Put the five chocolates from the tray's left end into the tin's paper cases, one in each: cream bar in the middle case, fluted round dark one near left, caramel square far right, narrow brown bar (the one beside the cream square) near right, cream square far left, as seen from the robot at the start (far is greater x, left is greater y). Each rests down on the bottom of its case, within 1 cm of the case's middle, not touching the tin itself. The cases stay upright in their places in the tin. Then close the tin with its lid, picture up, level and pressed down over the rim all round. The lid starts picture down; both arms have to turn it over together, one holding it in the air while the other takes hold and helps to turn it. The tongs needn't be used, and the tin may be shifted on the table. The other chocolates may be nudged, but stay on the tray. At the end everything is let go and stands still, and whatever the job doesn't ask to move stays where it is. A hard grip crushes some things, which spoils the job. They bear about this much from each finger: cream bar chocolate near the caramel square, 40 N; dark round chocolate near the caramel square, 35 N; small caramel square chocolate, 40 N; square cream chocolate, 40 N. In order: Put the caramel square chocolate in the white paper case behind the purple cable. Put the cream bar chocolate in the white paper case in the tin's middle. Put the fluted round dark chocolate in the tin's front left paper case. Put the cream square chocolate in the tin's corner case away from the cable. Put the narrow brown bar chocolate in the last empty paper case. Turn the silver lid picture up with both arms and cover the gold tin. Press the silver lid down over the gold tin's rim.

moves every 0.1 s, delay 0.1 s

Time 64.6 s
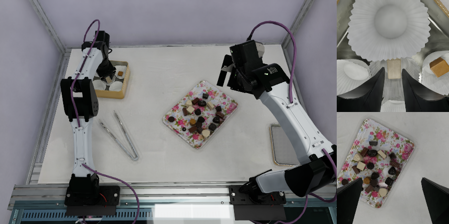C561 R556676377509572568597511476087 L423733425478593529581501559025

L502500498
L502493498500500500500
L502485498502500500500
L501475499504500500500
L501465499506500500500
L506447496510502500500
L510428493513505500500
L527429483512516503500
L542438477511526505500
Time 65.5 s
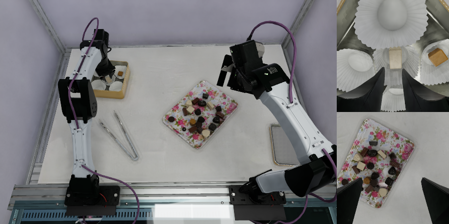C561 R556676377509572568597511476087 L427720422479591537584497554025

L551460469507535507500
L552476469505539507500
L545484474505540505500
L539485478507540504500
